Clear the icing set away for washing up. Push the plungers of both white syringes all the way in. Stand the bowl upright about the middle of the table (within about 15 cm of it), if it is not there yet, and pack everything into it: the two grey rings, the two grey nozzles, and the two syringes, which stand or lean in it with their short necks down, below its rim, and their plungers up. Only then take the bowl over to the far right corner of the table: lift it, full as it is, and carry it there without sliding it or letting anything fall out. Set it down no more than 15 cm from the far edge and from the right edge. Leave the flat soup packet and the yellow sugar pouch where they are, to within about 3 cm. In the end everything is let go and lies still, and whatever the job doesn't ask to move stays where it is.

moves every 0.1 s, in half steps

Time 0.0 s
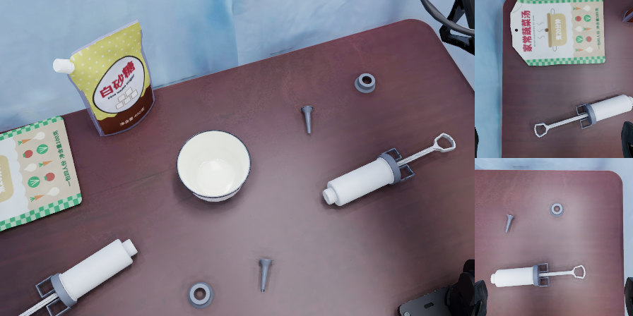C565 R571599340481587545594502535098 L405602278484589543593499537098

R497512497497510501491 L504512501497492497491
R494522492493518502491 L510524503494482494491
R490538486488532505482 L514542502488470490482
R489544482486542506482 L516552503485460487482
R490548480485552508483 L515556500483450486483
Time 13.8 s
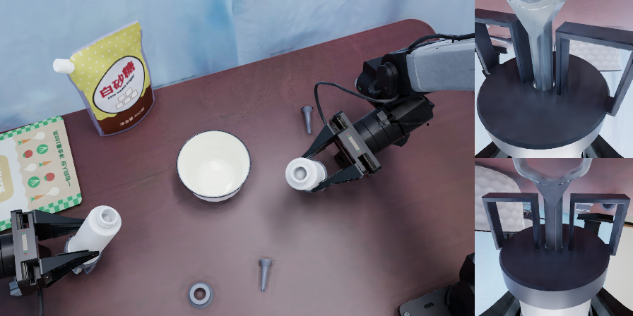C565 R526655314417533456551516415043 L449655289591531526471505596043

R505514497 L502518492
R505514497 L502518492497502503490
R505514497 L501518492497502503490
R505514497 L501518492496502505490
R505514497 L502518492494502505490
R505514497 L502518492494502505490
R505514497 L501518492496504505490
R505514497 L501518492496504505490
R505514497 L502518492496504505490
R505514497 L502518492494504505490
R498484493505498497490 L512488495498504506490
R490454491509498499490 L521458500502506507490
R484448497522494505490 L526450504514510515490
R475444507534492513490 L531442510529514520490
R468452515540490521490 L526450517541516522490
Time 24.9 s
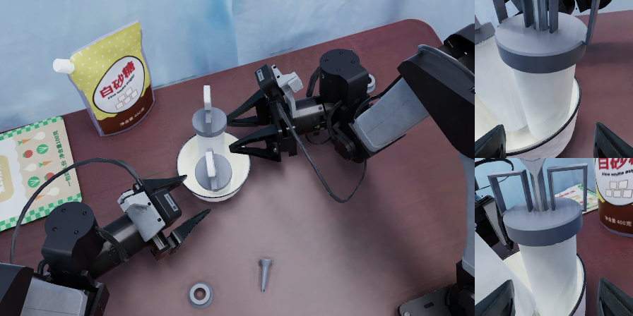C565 R497657333403508478482531593060 L484659309577518562560515421060

R561474519495516482500 L477466432489494507500
R545482516490522472500 L495480429477488512500
R534496513482526463491 L506496435465482516491
R534510513477530459491 L509514438456476520491
R536520518476534457482 L505530443447470521482
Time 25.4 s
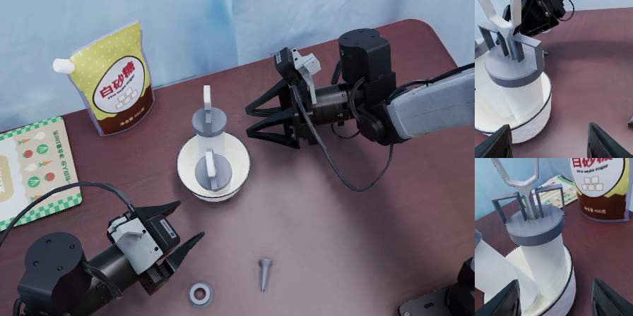C565 R506652336403523490500539592049 L483650296570529566565513425049

R538520520475536454482 L503542444443464522482
R539514523477536455487 L502546448440462523487
R538506527478536455495 L500538454442460524500
R538500527480536456500 L501524465447458523500
R538500525478538455500 L502516467451458522500
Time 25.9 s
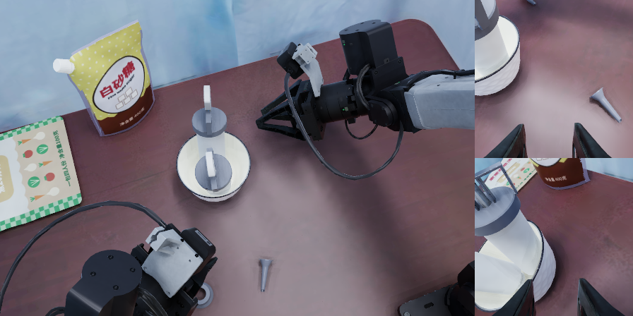C565 R511655340412547504529548583032 L489654285554557562575500434033

R540500521478538455500 L505512470453458523500
R540500521478538455500 L507510471453458523500
R539498516478536455500 L510510474453456523500
R538496514478534457500 L510512474455458523500
R540492513478536457500 L512510476455458523500
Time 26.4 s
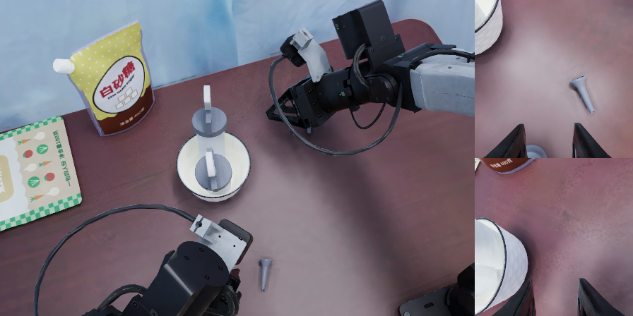C565 R516656344428569513558547567032 L496656281534579551587495451033

R541492511478536457500 L515506478457458524500
R541492509477536455500 L521502479457460524500
R544496508477536455500 L523502480457460524500
R546504506475536454500 L526502483457462524500
R550512501473536454500 L526502485457464524500
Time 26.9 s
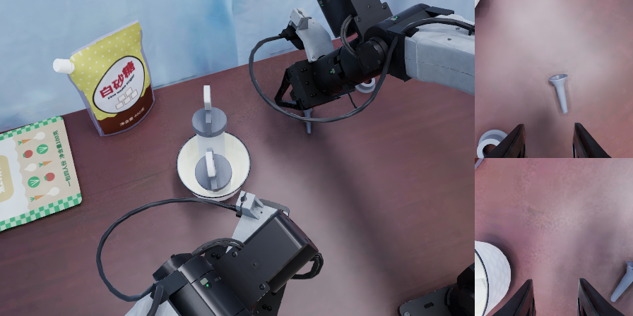C565 R520654348449585516579538547032 L506657281514593534596496471033

R542512494478526464500 L510500482467472519500
R542506494478526464500 L505498478469476518500
R541502496478526464500 L506496475472480516500
R532498498484522470500 L509494478477486514500
R536498499483524467500 L501496477482490509500
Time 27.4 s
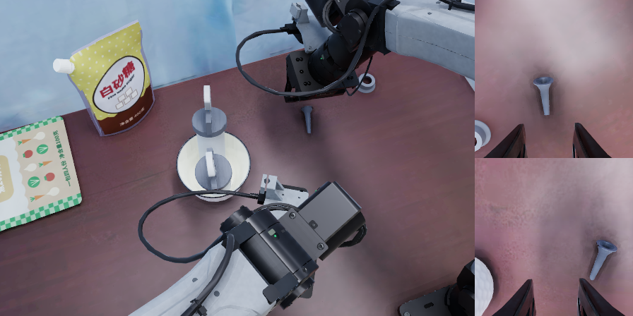C565 R525655350468594512591527530032 L511657282503597522599500484033

R540498494480526464500 L488494473487494508500
R532496498485522468500 L488492479490496505500
R533496494484520470500 L493492483492498504500
R537496489482520469500 L496490486
R538494493483520467500 L497492491
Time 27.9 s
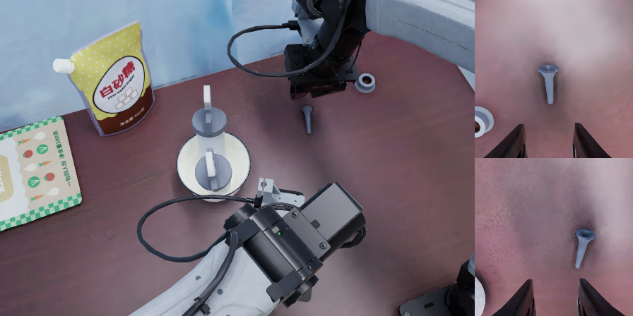C565 R527656352483598506597516516032 L510657280501598518599502486033

R537494495483520467500 L498496493
R538494491483520467500 L497500495
R534494486485514474500
R529492482490508480500
R525490481494504486500
